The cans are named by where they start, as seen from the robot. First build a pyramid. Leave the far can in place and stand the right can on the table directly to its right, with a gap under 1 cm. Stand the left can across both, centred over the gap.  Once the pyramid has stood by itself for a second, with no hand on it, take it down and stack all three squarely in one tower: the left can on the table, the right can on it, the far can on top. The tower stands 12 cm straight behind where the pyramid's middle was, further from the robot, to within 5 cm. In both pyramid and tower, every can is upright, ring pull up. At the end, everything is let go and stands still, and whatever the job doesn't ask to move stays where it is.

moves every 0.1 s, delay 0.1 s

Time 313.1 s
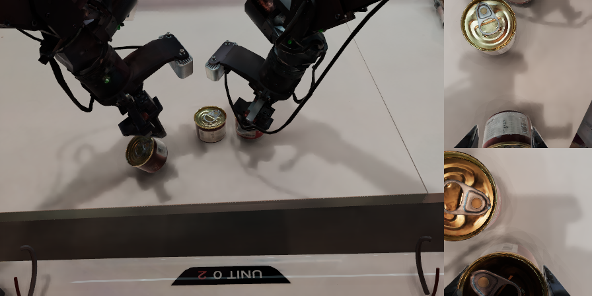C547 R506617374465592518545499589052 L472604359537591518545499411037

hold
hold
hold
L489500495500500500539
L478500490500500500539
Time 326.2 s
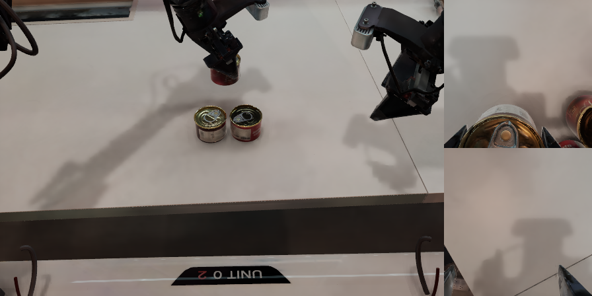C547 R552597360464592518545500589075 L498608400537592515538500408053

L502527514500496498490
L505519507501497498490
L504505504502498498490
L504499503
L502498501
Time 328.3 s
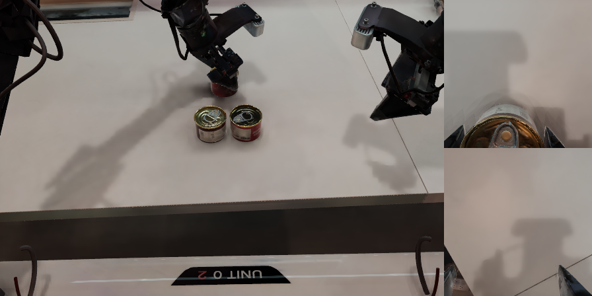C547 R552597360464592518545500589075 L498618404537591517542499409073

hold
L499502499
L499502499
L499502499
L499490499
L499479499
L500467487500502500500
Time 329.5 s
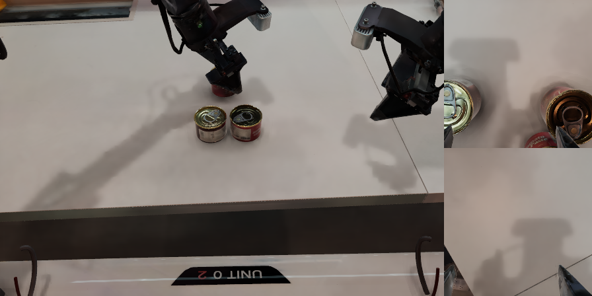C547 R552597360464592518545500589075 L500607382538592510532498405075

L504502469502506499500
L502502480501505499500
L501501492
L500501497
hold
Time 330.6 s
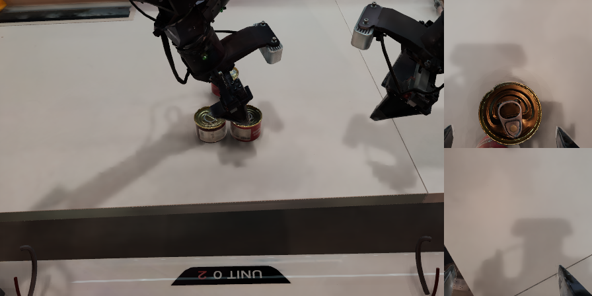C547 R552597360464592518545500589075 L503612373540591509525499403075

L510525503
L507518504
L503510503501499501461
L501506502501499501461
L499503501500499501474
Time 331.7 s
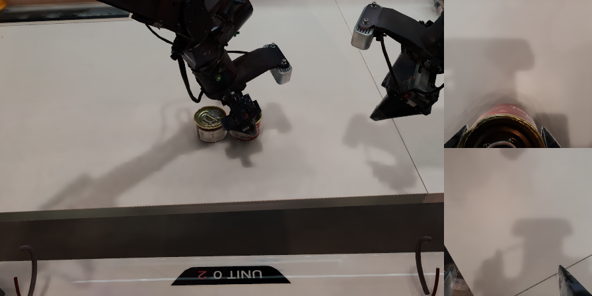C547 R552597360464592518545500589075 L506618374539592509526498403052

L495447523501496500490
L489461543501494499490
L482483555500492500490
L481503555498492501490
L484507547498493501490
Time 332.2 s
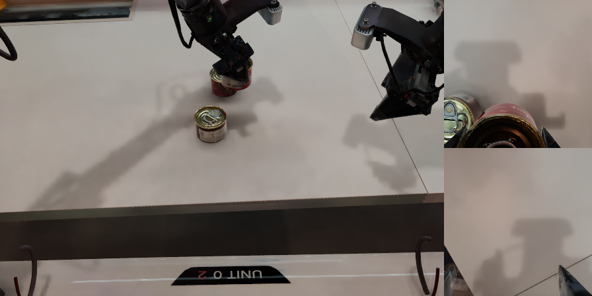C547 R552597360464592518545500589075 L500605394537592514537499407052

L492504532499495499490
L497503520500496499490
L500502508
L501499503
L501496501
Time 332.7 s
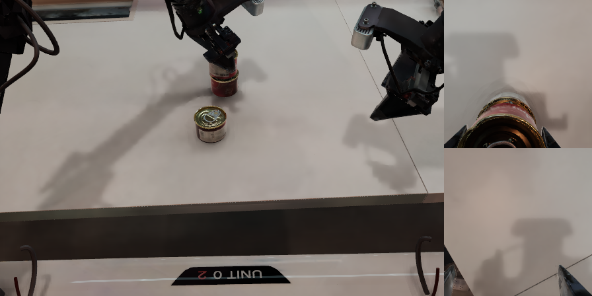C547 R552597360464592518545500589075 L497608403536592516542499409052

L502495501
L502495501
L502495501
L501497501
hold
hold
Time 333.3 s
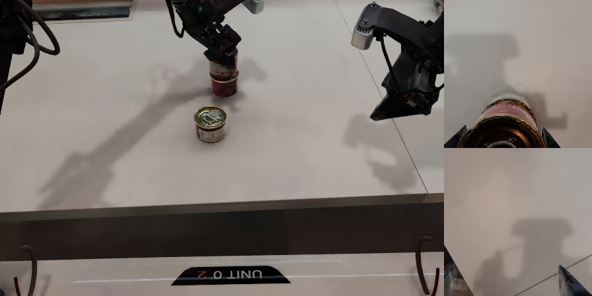C547 R552597360464592518545500589075 L498607404536592516542499409052

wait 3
L501503499
L502506499
L502505500500500499525
L500503500500500500525
L500503500500500500519
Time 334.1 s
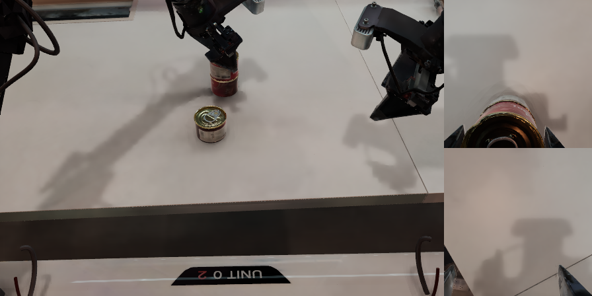C547 R552597360464592518545500589075 L498607404538591516542499409073

L499504499
L499503500
L499503499
L499503499
L495490498
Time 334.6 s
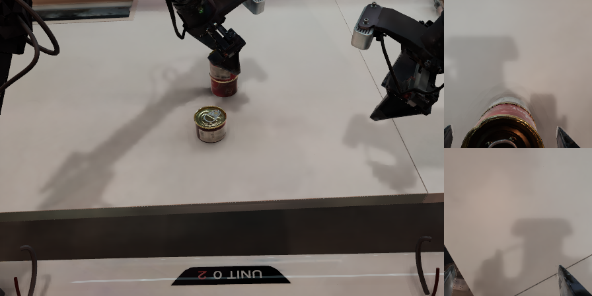C547 R552597360464592518545500589075 L498608404538591516542499409076

L492476498
L486465481
L481459467
L479478449
L480499439
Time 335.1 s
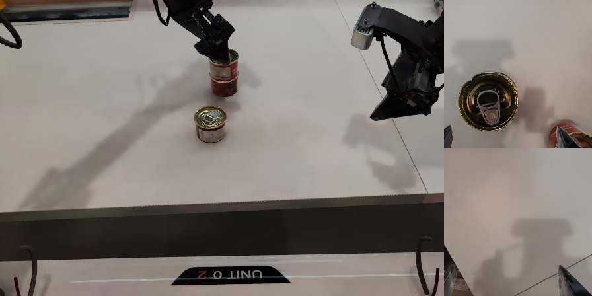C547 R552597360464592518545500589075 L492596392538591516542498409076

L485519445
L488527459
L492524477503499499500
L495517487
L499505498503499499500
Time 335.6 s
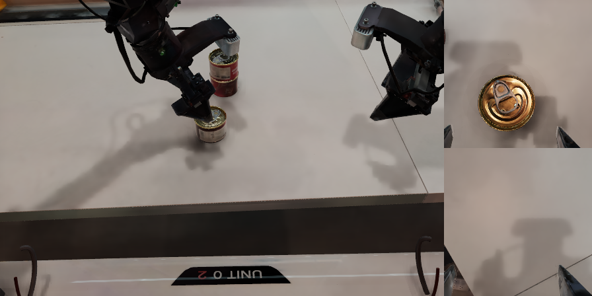C547 R552597360464592518545500589075 L487607371537592514541497409076

hold
L500498502
L499499501
L499499501
hold
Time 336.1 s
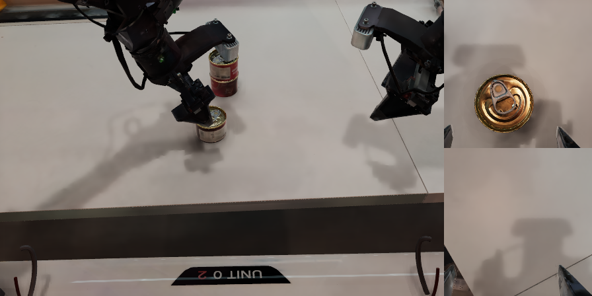C547 R552597360464592518545500589075 L487607371538591516541499409076

hold
hold
L504510503
L508520505
L510529506
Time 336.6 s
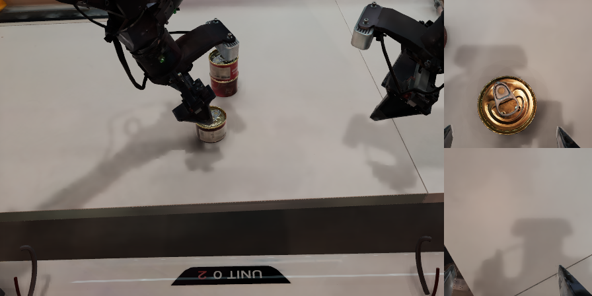C547 R552597360464592518545500589075 L488609372538591517542500409076

L511530506
L509523506
L507516505
L503509503500500500460
L501505501500500500460
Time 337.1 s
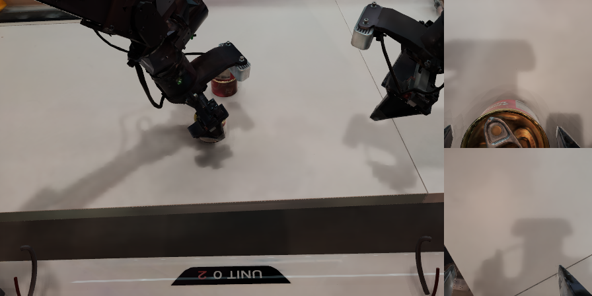C547 R552597360464592518545500589075 L491618374538591517542499409064

L500503500500500500473
L500503499499500500485
L500503499499500501485
L500503499499500501485
L500489501
L500475503
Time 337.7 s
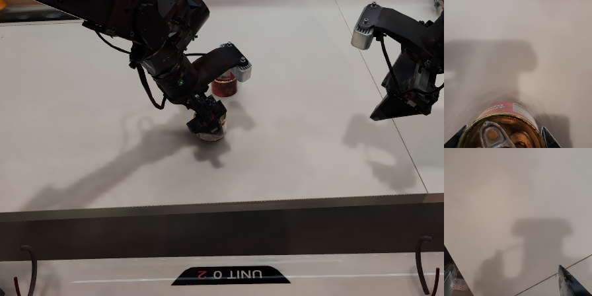C547 R552597360464592518545500589075 L491618374537591516542499409052

L502451508
L504433512
L508442532
L510461547
L510489554
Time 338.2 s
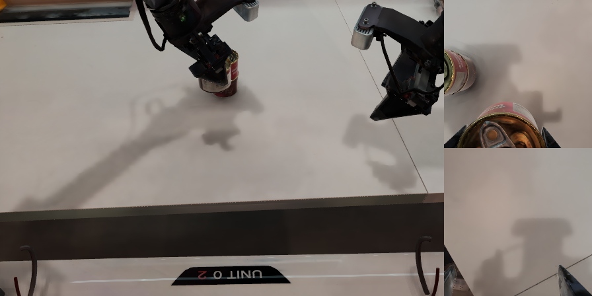C547 R552597360464592518545500589075 L495595387538591519543501410052

L509502550
L509506536
L507506523
L505501509
L504497502
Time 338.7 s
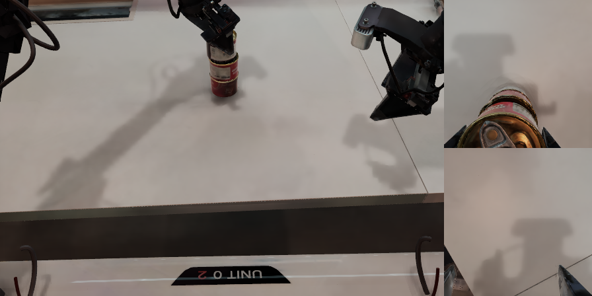C547 R552597360464592518545500589075 L497599404535592516543499410052

L503495499
L503494500
L503494500
L503495499
L502497499
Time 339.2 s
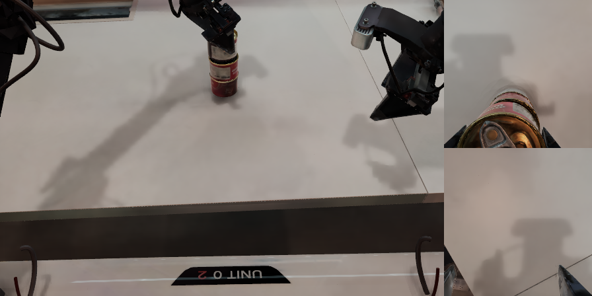C547 R552597360464592518545500589075 L497599404536592516543499410052

L501497500
L501498500
L500498500
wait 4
L501502500
L501505500
L501505501500500500525
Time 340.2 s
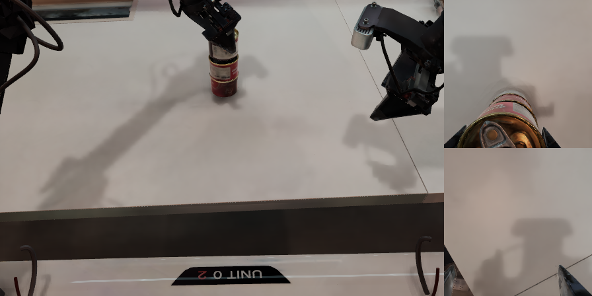C547 R552597360464592518545500589075 L498599404537592516542499409052

L500502500500500500525
L500501500500500500519
L499502500
L499503499
L499503499
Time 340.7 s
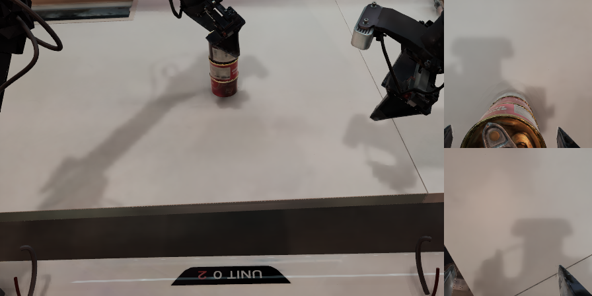C547 R552597360464592518545500589075 L498599404538591516542499409076

L499502499
L497493499
L494484498
L487469494
L481459491
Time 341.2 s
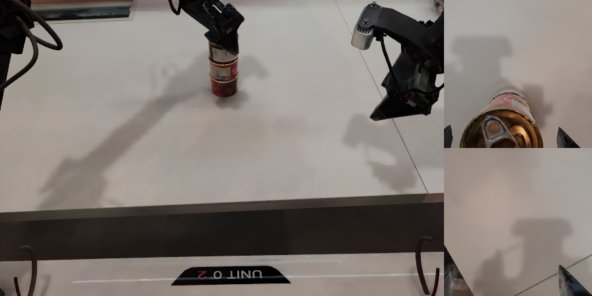C547 R552597360464592518545500589075 L497594403537591516542499409076

L469466487
L462480484
L468493486
L479498490
L491500495
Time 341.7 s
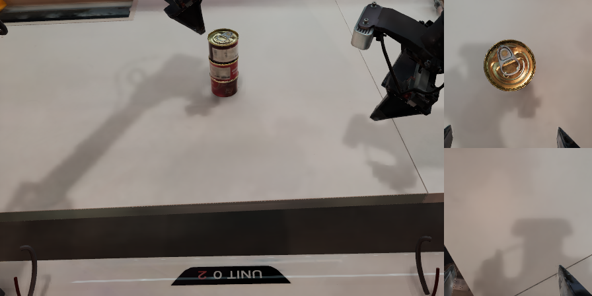C547 R552597360464592518545500589075 L483584397537591517543499410076

L498500498
hold
hold
hold
hold
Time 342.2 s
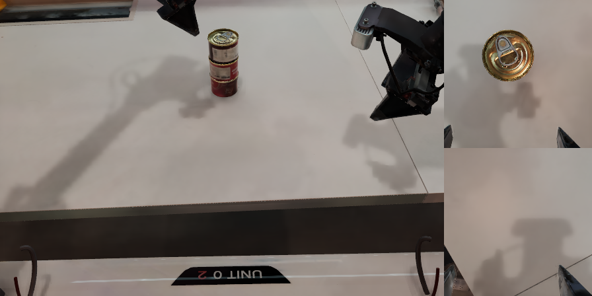C547 R552597360464592518545500589075 L482583397537591516542499409076

hold
hold
hold
hold
hold
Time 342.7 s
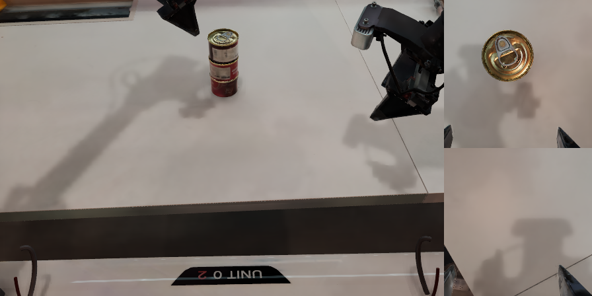C547 R552597360464592518545500589075 L482583397537591516542499409076

hold
hold
hold
hold
hold
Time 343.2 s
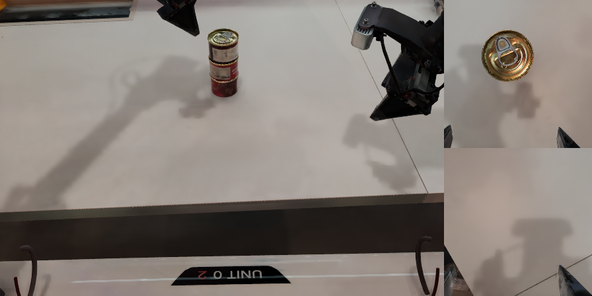C547 R552597360464592518545500589075 L482583397537591516542499409076

done
